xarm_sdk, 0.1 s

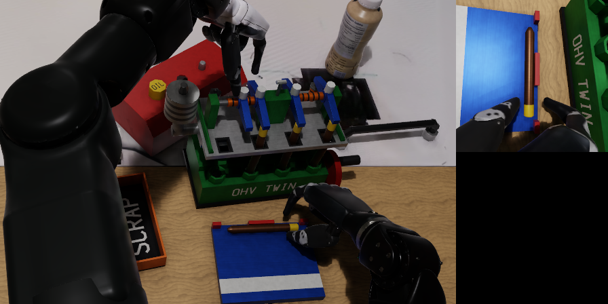R 432 -28 26, 13 44 -89, 98 7 18, 26, tips -1 92 171, -1 139 178, -14 100 120, -32 100 119, -50 103 119. L 564 58 195, -32 -21 -92, 85 -50 -18, 55, tips -2 88 168, -6 155 175, 7 102 116, 26 106 115, 44 111 111. Camera 6 217 759, 60 -17 -78, -7 -98 16
right.set_servo_cartesian([432.2, -27.9, 26.5, 168.7, -24.8, 98.6])
right.set_gripper_position(225)
right.move_thumb(-0.5, 91.9, 171.3)
right.move_index(-1.4, 139.1, 178.4)
right.move_middle(-14.3, 100.0, 119.8)
right.move_ring(-32.0, 99.9, 119.4)
right.move_little(-50.4, 102.8, 118.7)
left.set_servo_cartesian([563.9, 58.2, 195.3, -169.2, 19.7, 63.0])
left.set_gripper_position(488)
left.move_thumb(-1.5, 88.1, 167.7)
left.move_index(-6.3, 154.8, 174.9)
left.move_middle(7.3, 102.2, 116.1)
left.move_ring(26.3, 106.3, 114.7)
left.move_little(44.2, 110.6, 111.2)

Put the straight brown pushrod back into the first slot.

right.set_servo_cartesian([430.3, -27.6, 18.3, 168.7, -24.8, 98.9])
right.set_gripper_position(274)
right.move_thumb(-0.5, 92.7, 171.1)
right.move_index(-1.3, 138.2, 178.2)
left.set_servo_cartesian([563.8, 58.2, 195.3, -169.2, 19.7, 62.9])
left.set_gripper_position(532)
left.move_thumb(-1.5, 89.0, 167.5)
left.move_index(-6.1, 154.1, 174.9)
